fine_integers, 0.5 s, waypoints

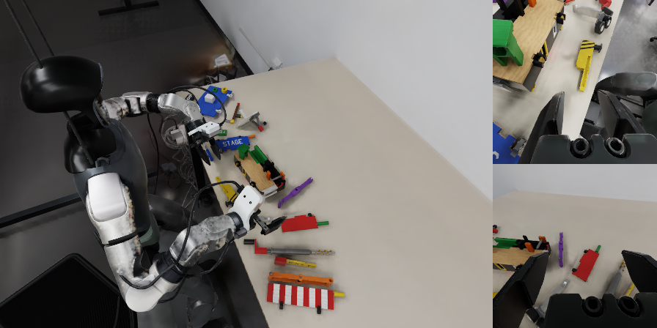R 331 -214 161, 93 21 -29, 23 -97 1, 82. L 273 65 67, 16 -72 -67, -93 -35 15, 36. Camera 117 -545 792, 26 58 -77, 92 -40 0
33074,-21353,16136,-24078,-2826,-17899,8200,27278,6527,6731,20577,-13331,7733,3631

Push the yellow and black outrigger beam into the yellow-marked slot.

33072,-21356,16135,-24086,-2821,-17894,8200,27172,2998,4315,18708,-16297,6853,3610
